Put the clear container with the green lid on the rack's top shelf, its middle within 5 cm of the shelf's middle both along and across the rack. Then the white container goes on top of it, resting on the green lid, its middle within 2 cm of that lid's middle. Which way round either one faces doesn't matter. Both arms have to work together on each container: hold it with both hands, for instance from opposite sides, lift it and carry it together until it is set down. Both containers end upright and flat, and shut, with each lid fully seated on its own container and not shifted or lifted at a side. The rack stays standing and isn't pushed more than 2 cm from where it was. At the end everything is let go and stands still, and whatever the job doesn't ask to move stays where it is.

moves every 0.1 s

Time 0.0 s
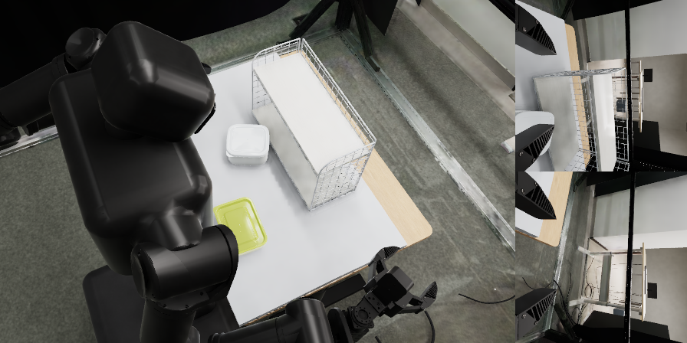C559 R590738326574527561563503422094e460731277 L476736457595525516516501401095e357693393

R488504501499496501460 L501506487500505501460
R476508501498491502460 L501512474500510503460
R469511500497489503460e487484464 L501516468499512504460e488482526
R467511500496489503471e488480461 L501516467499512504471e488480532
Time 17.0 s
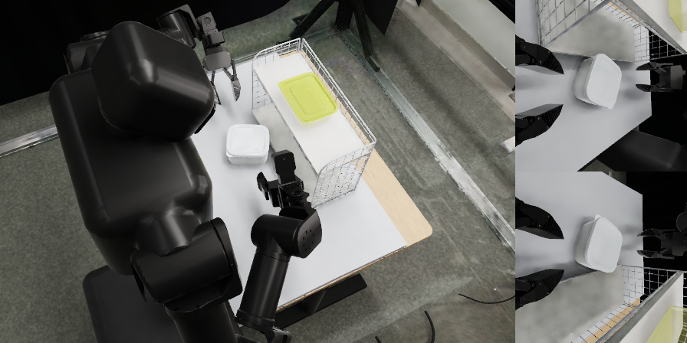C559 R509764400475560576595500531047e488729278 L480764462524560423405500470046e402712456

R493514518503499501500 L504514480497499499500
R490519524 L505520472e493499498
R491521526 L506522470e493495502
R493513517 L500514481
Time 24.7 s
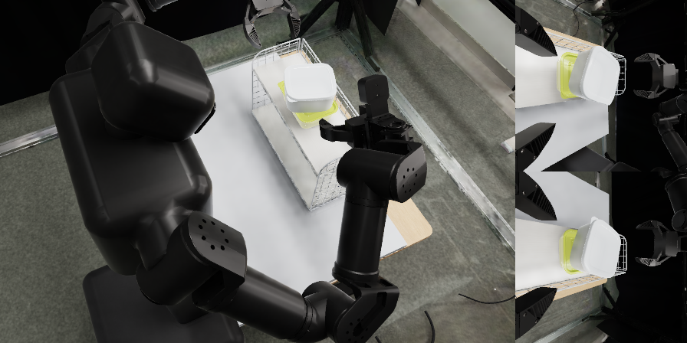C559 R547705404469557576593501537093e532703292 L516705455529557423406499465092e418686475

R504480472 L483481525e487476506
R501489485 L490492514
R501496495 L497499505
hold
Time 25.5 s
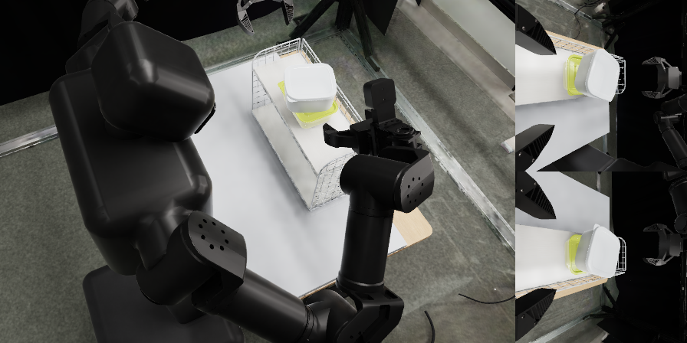C559 R547700397470557576593500537095e532700287 L512700462530557424407501464095e415680477

hold
hold
hold
hold
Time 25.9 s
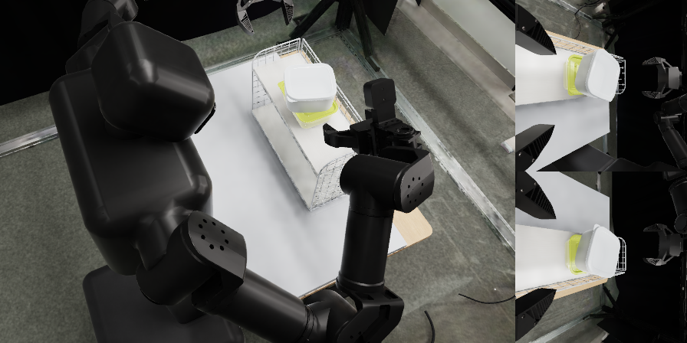C559 R547700397470557576593500537095e532700287 L512700462530558424407501464095e415680477

hold
hold
hold
hold
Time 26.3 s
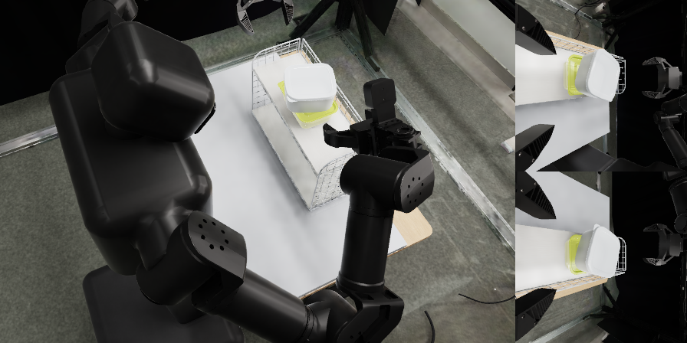C559 R548700397470557576593500537095e532700287 L512700462530558424407501464095e415680477

done
